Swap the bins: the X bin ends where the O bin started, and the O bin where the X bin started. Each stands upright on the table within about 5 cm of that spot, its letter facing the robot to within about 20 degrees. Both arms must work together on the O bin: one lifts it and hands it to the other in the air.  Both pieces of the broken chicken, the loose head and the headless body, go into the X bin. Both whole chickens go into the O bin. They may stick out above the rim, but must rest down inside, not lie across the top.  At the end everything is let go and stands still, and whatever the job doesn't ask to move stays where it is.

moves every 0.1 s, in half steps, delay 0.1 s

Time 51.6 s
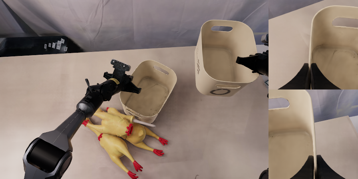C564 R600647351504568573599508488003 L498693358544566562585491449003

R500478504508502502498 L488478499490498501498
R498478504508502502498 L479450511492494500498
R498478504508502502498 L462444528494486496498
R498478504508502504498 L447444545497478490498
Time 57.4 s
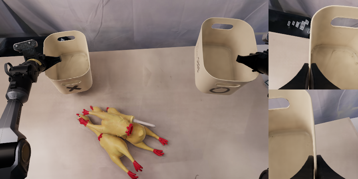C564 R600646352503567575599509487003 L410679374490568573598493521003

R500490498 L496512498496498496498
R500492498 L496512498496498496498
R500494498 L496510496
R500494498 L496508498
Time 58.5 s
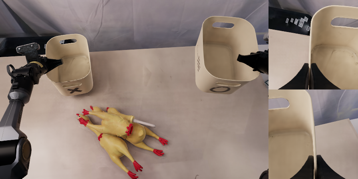C564 R600645352503566575599510487003 L410687375492569572598492518003

L496562506
L496550504
L496538502
L496538498
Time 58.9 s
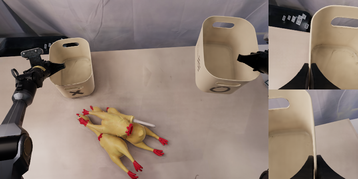C564 R600645352503566575599510487003 L410692376493567574598491517003

L496534494494500498498
L496532492492500498498
L496532492492500500533
L496532492492500500533
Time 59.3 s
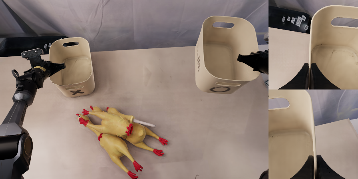C564 R600645352503566575599510487003 L410693377493566575598490517013

L496532492492500498522
L497532490492500498500
L497532490492500500500
L497532490492500500500
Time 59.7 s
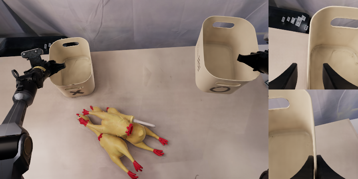C564 R600645352503566575599510487003 L410693377493566575598490517034

L497534490492500500500
L497520482490500499500
L498506472490500499500
L505478454490504499500
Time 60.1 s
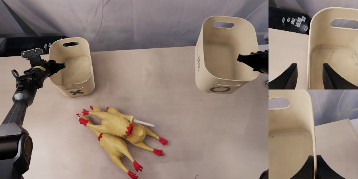C564 R600645352503566575599510487003 L410691376493566575598490518034

L509456436490506501500
L520456431487516509500
L532464432485524513500
L544484434481534519500
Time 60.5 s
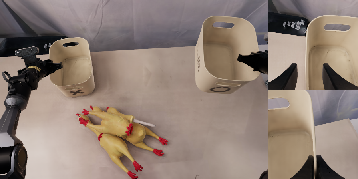C564 R600645352503566575599510487003 L412678368495565576599495511034

L554498437479540521500
L559508439479544523506
L563512439479544523506
L565518439481546521510
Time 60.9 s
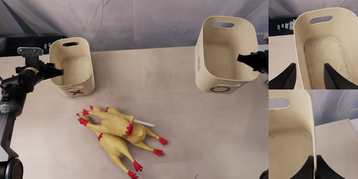C564 R600645352503566575599510487003 L418673361501568573600506493038

L565520439481546521508
L565526441481546521510
L565530441481546519507
L565534439481548519510
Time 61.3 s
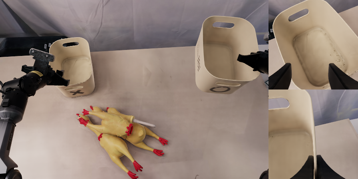C564 R600645352503566575599510487003 L429670353510572569592519466053

L565538439481548519508
L565540439483548519511
L565542439483548517508
L566542437483548517510
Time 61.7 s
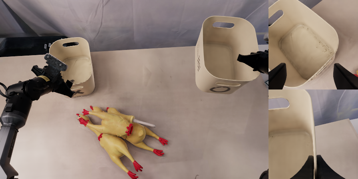C564 R600645352503566575599510487003 L437671347517576563580527446065

L564542437483550517507
L564540437483550517510
L562538437483550515508
L562538435483550515510
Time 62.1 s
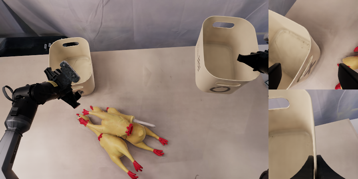C564 R600645352503566575599510487003 L447674339525580554557533425080

L560536433483550515507
L560536433483550515510
L560534433483550515507
L558534433483550515508
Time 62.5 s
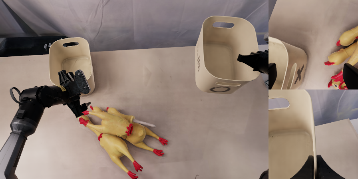C564 R600645352503566575599510487003 L456675331530584545533535412093

L556532433483550515505
L554530433485550515500
L554528435485552517500
L552528437485550517500
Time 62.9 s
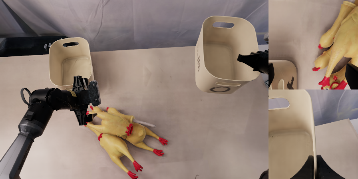C564 R600645352503566575599510487003 L464677324533587535510534406097

L545528442485546515500
L533530450485536513500
L526532455485532511500
L522534461485528511500
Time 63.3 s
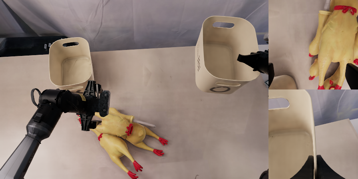C564 R600645352503566575599510487003 L471676318534590527487533407097

L520534463485524509500
L516534467485520509500
L514532469485518509500
L510530472486516507500
